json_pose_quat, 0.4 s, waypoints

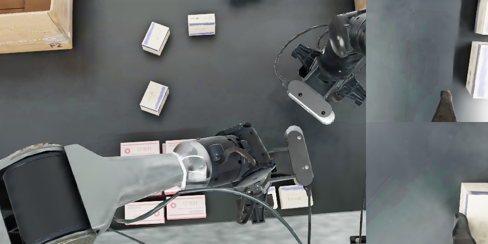R 315 -230 28, 1 0 -100, 70 71 1, 36. L 138 -91 64, 1 -15 -99, -99 -11 1, 54. Camera -3 -1 853, 31 3 -95, -3 -100 -4
{"right": {"position": [0.315, -0.230, 0.028], "rotation": [0.003, 0.380, 0.925, 0.003], "gripper": 0.036}, "left": {"position": [0.138, -0.091, 0.064], "rotation": [0.052, 0.745, -0.663, 0.053], "gripper": 0.054}}

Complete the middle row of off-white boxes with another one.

{"right": {"position": [0.312, -0.231, 0.054], "rotation": [0.002, 0.380, 0.925, 0.002], "gripper": 0.029}, "left": {"position": [0.228, -0.007, 0.097], "rotation": [0.034, 0.895, -0.444, 0.019]}}
